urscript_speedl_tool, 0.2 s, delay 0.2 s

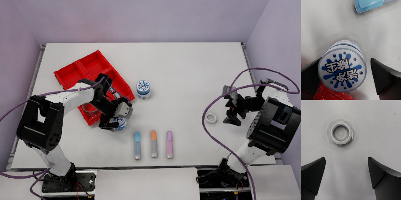R 337 887 455, -67 71 23, 28 -5 96, 75. L -138 914 427, 57 81 -17, -27 -1 -96, 86. Camera 953, 1 86 51, 100 -1 0

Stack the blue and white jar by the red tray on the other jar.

speedl(in_tool([-0.001, -0.002, 0.000, 0.00, 0.00, 0.00]), a=5) # right
rq_move(35) # right
speedl(in_tool([0.002, -0.003, 0.001, 0.00, 0.00, 0.00]), a=5) # left
rq_move(0) # left
